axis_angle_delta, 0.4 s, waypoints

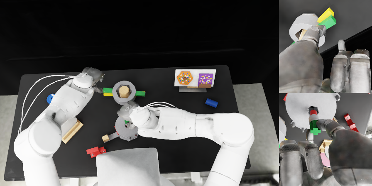R 424 4 146, 1 0 -100, -94 -33 -1, 14, tips -51 -81 195, -48 -103 194, -30 -76 98, -10 -80 91, 9 -86 81. L 633 125 133, 4 -2 -100, 100 -6 4, 40, tips -49 71 195, -47 121 195, -25 80 97, -5 82 92, 13 87 82. Camera 69 -34 1240, 41 -3 -91, -10 -99 -2

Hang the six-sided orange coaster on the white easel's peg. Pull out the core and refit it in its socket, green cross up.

right position: 0.1 0.0 -1.5; rotation: -0.05 0.40 -0.92 0.2; gripper: 0.0; thumb: -0.1 0.1 0.1; index: 0.0 0.0 0.0; middle: 0.0 0.0 0.0
left position: 0.0 0.0 0.0; rotation: -0.64 0.33 0.69 0.8; gripper: 4.2; thumb: 0.0 0.0 0.0; index: 0.0 0.0 0.0
